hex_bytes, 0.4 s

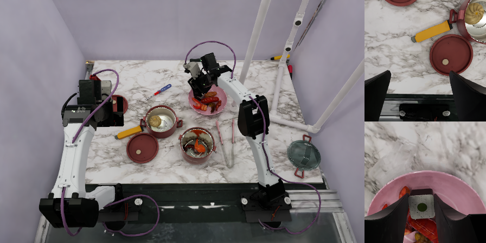R 89 927 695, -48 81 33, 58 1 81, 38. L -265 747 424, -2 82 57, 100 0 3, 86. Camera 972, 1 87 49, 100 -1 0

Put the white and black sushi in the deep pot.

7C955B4C65BB5EEB92A60800800800800800800000
